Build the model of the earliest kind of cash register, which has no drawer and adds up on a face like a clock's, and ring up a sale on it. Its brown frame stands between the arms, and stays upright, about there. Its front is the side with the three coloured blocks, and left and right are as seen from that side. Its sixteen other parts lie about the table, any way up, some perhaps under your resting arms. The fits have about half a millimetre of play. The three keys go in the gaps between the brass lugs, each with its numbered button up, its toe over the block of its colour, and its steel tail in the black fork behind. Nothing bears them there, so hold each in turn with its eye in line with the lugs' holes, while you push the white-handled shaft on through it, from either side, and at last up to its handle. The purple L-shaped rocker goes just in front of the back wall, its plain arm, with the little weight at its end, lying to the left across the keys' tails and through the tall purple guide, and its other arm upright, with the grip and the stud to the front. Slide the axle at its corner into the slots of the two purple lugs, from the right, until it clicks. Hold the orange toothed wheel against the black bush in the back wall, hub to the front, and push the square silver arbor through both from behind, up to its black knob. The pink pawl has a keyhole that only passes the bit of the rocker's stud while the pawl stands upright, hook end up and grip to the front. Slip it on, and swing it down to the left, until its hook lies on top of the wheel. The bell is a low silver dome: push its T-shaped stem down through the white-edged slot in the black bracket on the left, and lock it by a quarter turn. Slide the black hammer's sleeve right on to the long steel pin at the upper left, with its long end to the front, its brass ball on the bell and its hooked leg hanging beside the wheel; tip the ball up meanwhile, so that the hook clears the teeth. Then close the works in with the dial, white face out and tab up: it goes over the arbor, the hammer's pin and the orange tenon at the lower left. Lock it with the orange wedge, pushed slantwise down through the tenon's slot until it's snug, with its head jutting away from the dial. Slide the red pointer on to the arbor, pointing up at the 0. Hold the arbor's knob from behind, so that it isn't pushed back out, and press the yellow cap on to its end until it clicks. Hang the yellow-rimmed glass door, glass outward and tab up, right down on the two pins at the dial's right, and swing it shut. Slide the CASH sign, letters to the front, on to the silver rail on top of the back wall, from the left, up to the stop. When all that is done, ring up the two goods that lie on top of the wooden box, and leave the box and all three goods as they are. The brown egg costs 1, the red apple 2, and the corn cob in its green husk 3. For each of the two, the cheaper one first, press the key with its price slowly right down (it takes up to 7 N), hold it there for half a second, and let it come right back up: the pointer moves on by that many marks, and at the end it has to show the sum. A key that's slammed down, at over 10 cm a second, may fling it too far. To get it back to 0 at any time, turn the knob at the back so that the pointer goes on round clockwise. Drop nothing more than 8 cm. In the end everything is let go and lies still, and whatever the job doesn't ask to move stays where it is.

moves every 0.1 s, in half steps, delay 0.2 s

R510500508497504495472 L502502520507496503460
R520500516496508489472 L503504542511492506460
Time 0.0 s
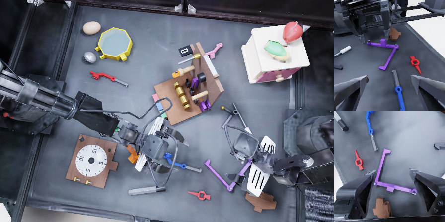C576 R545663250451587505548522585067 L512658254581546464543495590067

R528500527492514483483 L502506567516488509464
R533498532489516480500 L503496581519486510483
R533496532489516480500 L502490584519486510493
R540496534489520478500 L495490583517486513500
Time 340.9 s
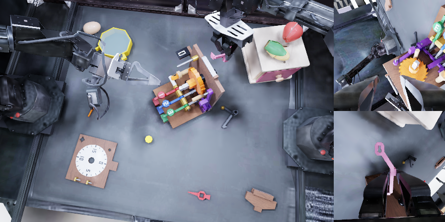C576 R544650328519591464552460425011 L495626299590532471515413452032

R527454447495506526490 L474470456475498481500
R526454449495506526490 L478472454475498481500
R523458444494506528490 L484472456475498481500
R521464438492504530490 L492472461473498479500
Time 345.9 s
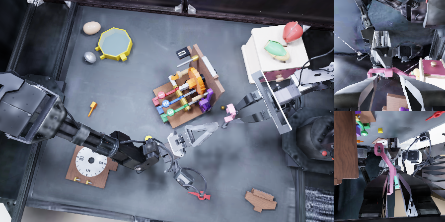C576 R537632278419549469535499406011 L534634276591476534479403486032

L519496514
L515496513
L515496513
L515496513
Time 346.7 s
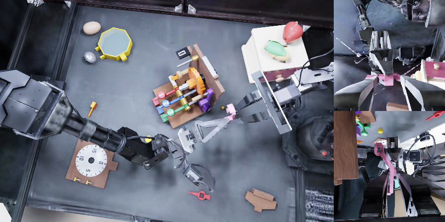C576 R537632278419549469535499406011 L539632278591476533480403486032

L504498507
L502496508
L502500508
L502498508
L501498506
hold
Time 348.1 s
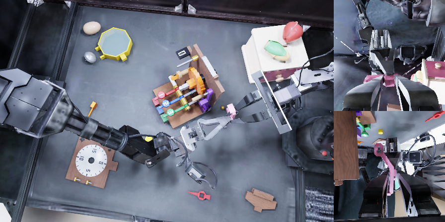C576 R537632278419550469535499406011 L540631279591476534480403485014

hold
hold
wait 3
R498498500500500502514
R498498500500500502514
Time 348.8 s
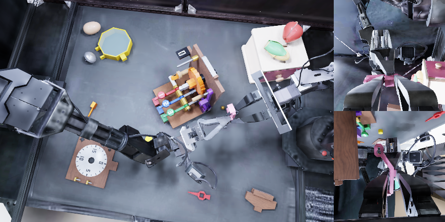C576 R537632278419550469535499406011 L540631279591476533480403485013

R500498500500500500511
hold
L500496492
L500496492
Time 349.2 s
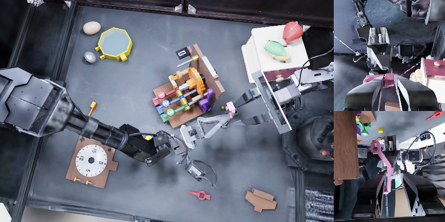C576 R537632278418549469534499406024 L540632280591476534480403486013

L500496492
L498498492
L501496496
L501496494
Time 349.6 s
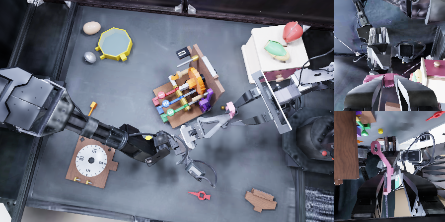C576 R537632278419549469535499406024 L540632280591476534480403486013

L501498496
L499498496
L501500496
hold
hold
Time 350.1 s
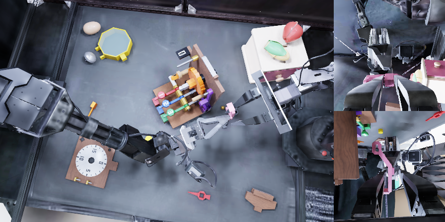C576 R537632278419549469535499406024 L540632280591476534480403485013

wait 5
R509496504
R518490506
R534480517
R546474523
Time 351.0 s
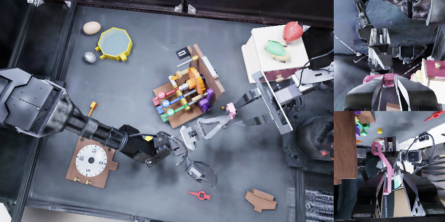C576 R538631278419549468536499407024 L540632279591476534480403485013

R542478522
R534482517
R522482518505506503500
R515482523510512506500
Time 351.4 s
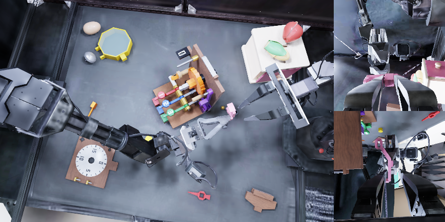C576 R545627280419549469535499407024 L540632279591476534480403485013

R512482536514522509500 L488500501495498505490
R512484546517528511500 L477500499490496510490
R510500555514536509500 L457494499481494516490
R505512560510538508500 L442488498474492522490
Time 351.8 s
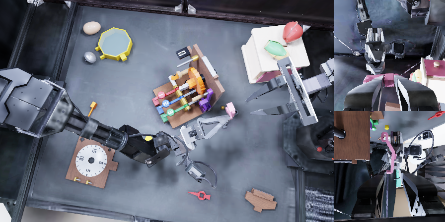C576 R547623285414547478528507404024 L540633280591478535482403486013

R503522559510538508540 L438484507478490523490
R502524557510538506540 L442486515482490522490
R502522538505526503529 L461490517489494515490
R500518520502516502510 L473490524498496511490
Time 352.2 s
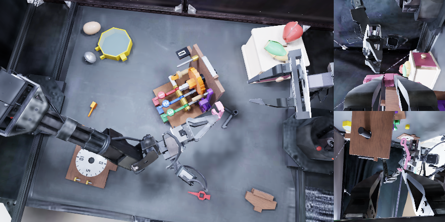C576 R548623295410543502506516402047 L531632280591494542495400497013

R501516512500510502500 L477492527506498509490
R503514512500508502500 L480492531508498507490
R502514510500506500500 L484492530506496507490
R502516508500506498500 L486492530505496505490
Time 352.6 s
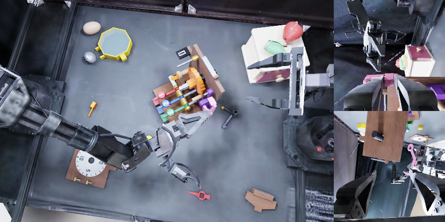C576 R548624300409540513495519402066 L527631282590500544501400498013

R503516505 L489494525
R502516502 L489494523503498503490
R502514500 L491494523505498503490
R502514500 L491494524505498503490
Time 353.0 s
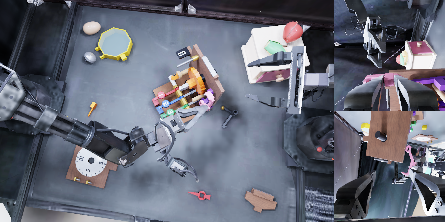C576 R548624301410540516492520402066 L526630286589501545504400495013

R504514499 L491494523505498503490
R503514497 L492494518
R502512498 L493498516
R502508500 L494498510
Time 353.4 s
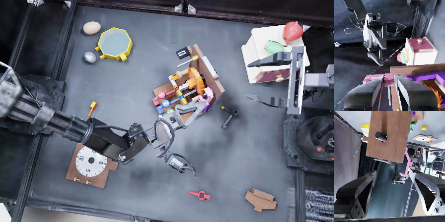C576 R548625301410540516492520402066 L525629288589502545506400493013

R500504500 L494498510
L494498510
L494498510
L496498509
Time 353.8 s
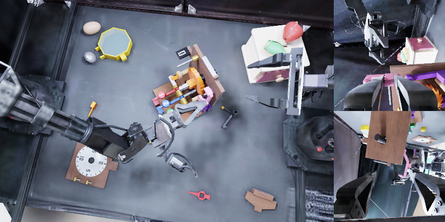C576 R548626301410541515492520402066 L525629288589502545506400492013

L499498504
hold
hold
hold
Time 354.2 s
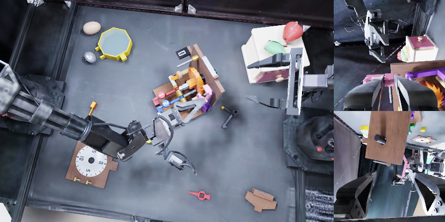C576 R548626301410541515492520402066 L524629289589502546506400492013

hold
L505500503
L511500504
L515498505
L515496505
L516496501
L516500501
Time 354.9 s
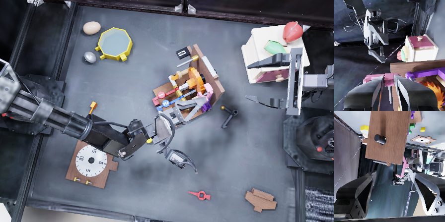C576 R548626301410541515492520402066 L525629290589502546507401492013

L516502501
L517506502
L517508502
L515510503
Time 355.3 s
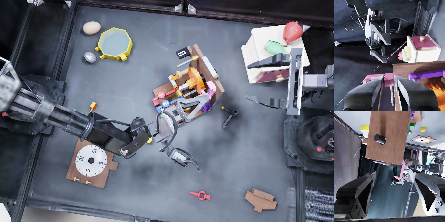C576 R548626301410541515492520402066 L526628291589502546506400492013

L517508504
L520508506
L516508507
L512508508
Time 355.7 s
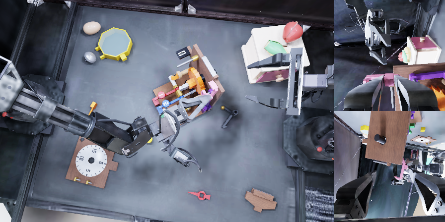C576 R548626301410541515492520402066 L528628291589502545506400492013

L512506508
L512506508
L510506508
L508506507
L503506505
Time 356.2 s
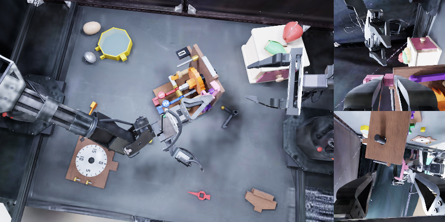C576 R548626301410541515492520402066 L529628291589502545506400492013

L501504506
L501506504
L501502504
L501500504
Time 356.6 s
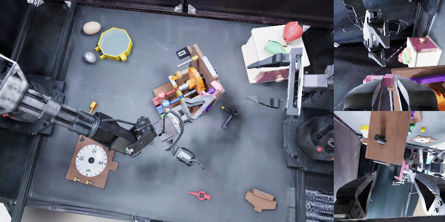C576 R548626301410541515492520402066 L529629291589502545506401492013

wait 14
R496496491495498503500 L491500498
R494492481489494506500 L484498493
R488484466480488511500 L482498492500504498490
R485478452470484513500 L481500486500510498490
R485472448466482513500 L483494479497522497490
